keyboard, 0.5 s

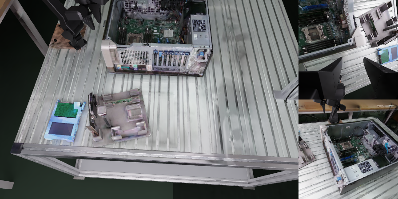R -197 524 580, 17 95 -26, -32 -19 -93, 43. Camera 749, 0 89 46, 100 0 0

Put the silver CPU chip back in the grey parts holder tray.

> a14 f7 w59 k11 q51 j3 z8
